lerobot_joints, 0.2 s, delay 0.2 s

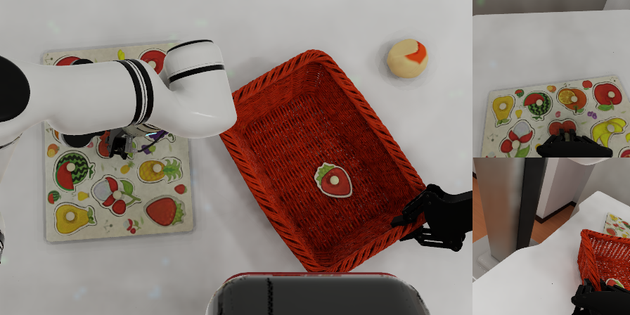R joints 15 76 -125 -72 -65 -73 40, 174 -174 80, -19 72 -67, 81 51 31, 14. L joints -75 -103 -12 -62 -72 79 21, 312 237 26, 0 42 -91, 100 -8 -4, 11. Camera 139 39 851, 17 2 -99, 1 -100 -2
{"right_j1.pos": 15.2, "right_j2.pos": 75.7, "right_j3.pos": -125.4, "right_j4.pos": -72.3, "right_j5.pos": -64.7, "right_j6.pos": -73.2, "right_j7.pos": 40.3, "right_grip.pos": 22, "left_j1.pos": -74.5, "left_j2.pos": -102.6, "left_j3.pos": -11.8, "left_j4.pos": -61.5, "left_j5.pos": -71.8, "left_j6.pos": 78.9, "left_j7.pos": 20.6, "left_grip.pos": 18}

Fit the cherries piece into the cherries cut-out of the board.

{"right_j1.pos": 15.2, "right_j2.pos": 75.7, "right_j3.pos": -125.4, "right_j4.pos": -72.3, "right_j5.pos": -64.7, "right_j6.pos": -73.2, "right_j7.pos": 40.3, "right_grip.pos": 16, "left_j1.pos": -74.3, "left_j2.pos": -102.7, "left_j3.pos": -11.6, "left_j4.pos": -61.4, "left_j5.pos": -71.7, "left_j6.pos": 78.7, "left_j7.pos": 20.7, "left_grip.pos": 43}
